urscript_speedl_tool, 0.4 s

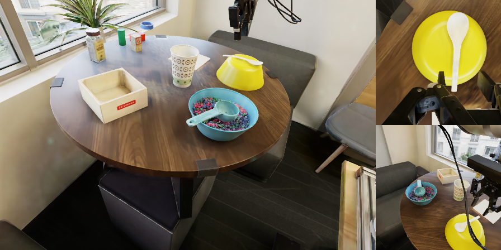R 199 243 720, 18 98 -11, -59 2 -80, 48. Camera 387, 7 67 74, 100 -10 0

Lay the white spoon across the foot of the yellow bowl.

speedl(in_tool([0.002, 0.000, -0.012, 0.00, -0.01, 0.00]), a=5)
rq_move(108)
